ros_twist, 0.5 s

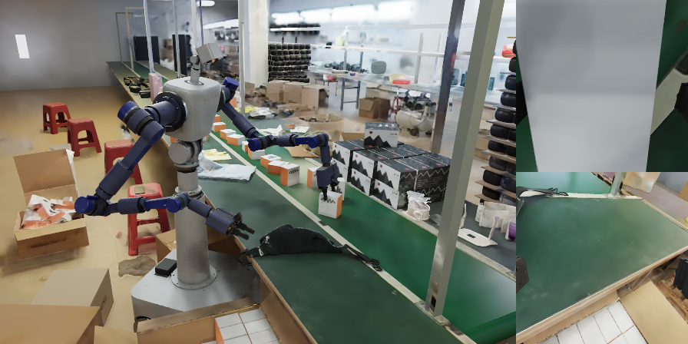R 454 -423 623, 93 2 -36, 12 -96 27, 82. L 648 175 568, 17 -4 -99, -24 -97 -1, 82. Camera 933 -1609 1333, -33 88 -34, 94 35 0

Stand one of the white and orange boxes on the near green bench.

right_twist: {linear: {x: 0.000, y: 0.000, z: 0.000}, angular: {x: 0.00, y: 0.00, z: 0.00}}
right_gripper: {position: 0.082}
left_twist: {linear: {x: 0.000, y: 0.002, z: -0.033}, angular: {x: 0.00, y: -0.02, z: 0.00}}
left_gripper: {position: 0.045}
